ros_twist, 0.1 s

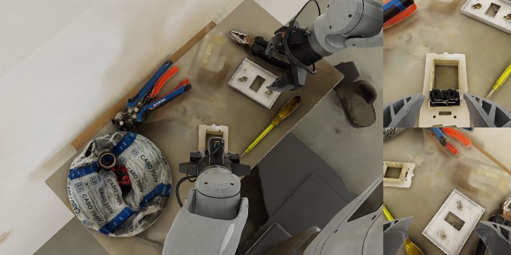R 333 -250 127, 35 37 -86, 72 -70 -1, 78. L 298 -31 56, 40 -42 -81, -73 -69 0, 45. Camera 133 201 1113, 22 -22 -95, -70 -72 0

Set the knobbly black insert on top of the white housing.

right_twist: {linear: {x: 0.000, y: 0.000, z: 0.000}, angular: {x: 0.00, y: 0.00, z: 0.00}}
right_gripper: {position: 0.079}
left_twist: {linear: {x: -0.042, y: 0.051, z: 0.095}, angular: {x: 0.00, y: 0.00, z: 0.00}}
left_gripper: {position: 0.045}
